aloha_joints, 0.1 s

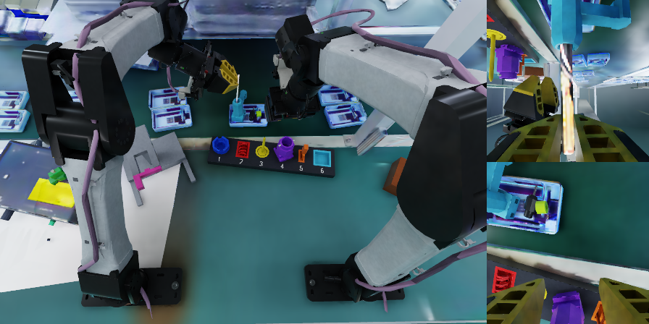R joints 18 106 79 -50 -2 9, 371 -105 91, 21 10 -97, 16 -99 -7, 46. L joints -9 134 115 -67 59 -96, 436 17 137, -10 -85 -51, 99 -10 -2, 9. Camera 22 2 590, 41 -1 -91, -2 -100 0
[-0.159, 2.332, 2.005, -1.175, 1.033, -1.675, 0.10, 0.315, 1.844, 1.386, -0.878, -0.029, 0.165, 0.48]

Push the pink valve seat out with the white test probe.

[-0.161, 2.328, 2.049, -1.220, 1.035, -1.678, 0.00, 0.315, 1.844, 1.386, -0.878, -0.029, 0.165, 0.49]
